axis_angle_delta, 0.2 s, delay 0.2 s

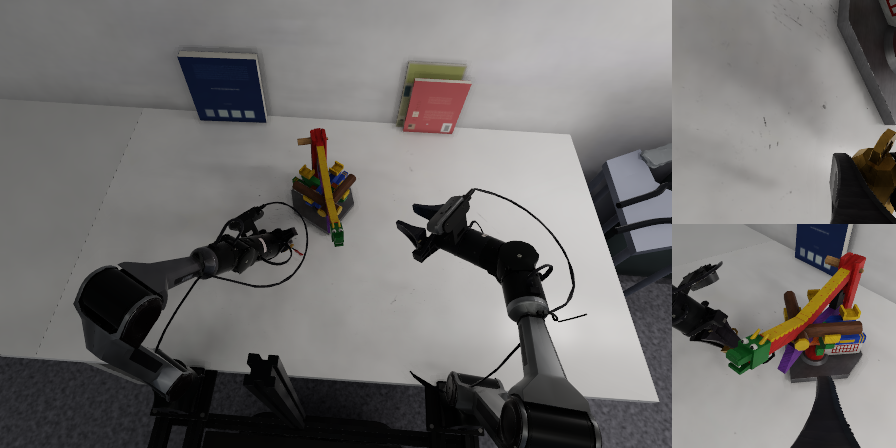R 296 -162 277, 60 71 -37, 77 -63 4, 46. L 332 113 76, 55 -31 -77, 28 -81 52, 23. Camera -125 -22 948, 51 1 -86, 5 -100 2

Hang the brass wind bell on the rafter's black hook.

right position: 0.0 0.0 0.0; gripper: 4.6
left position: -0.9 -6.7 2.5; rotation: 0.21 -0.63 -0.75 36.2; gripper: 0.0
